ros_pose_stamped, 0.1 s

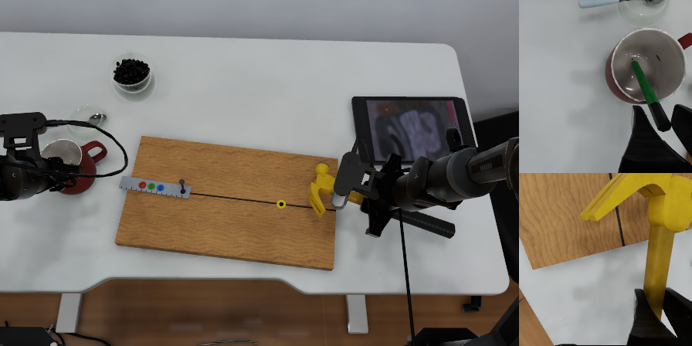R 289 -242 84, 21 7 -97, 93 -33 18, 22. L 319 323 118, 40 4 -92, 11 -99 0, 29. Camera -10 -8 844, 42 -4 -91, -1 -100 4
right_pose: {position: {x: 0.2892, y: -0.2415, z: 0.0845}, orientation: {x: 0.807, y: 0.579, z: 0.109, w: 0.033}}
right_gripper: {position: 0.0224}
left_pose: {position: {x: 0.3185, y: 0.3234, z: 0.1179}, orientation: {x: -0.978, y: -0.052, z: -0.204, w: 0.011}}
left_gripper: {position: 0.0288}

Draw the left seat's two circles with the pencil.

right_pose: {position: {x: 0.3049, y: -0.2865, z: 0.0778}, orientation: {x: 0.768, y: 0.618, z: 0.131, w: 0.106}}
right_gripper: {position: 0.0000}
left_pose: {position: {x: 0.3290, y: 0.3244, z: 0.1102}, orientation: {x: -0.977, y: -0.047, z: -0.206, w: 0.010}}
left_gripper: {position: 0.0285}
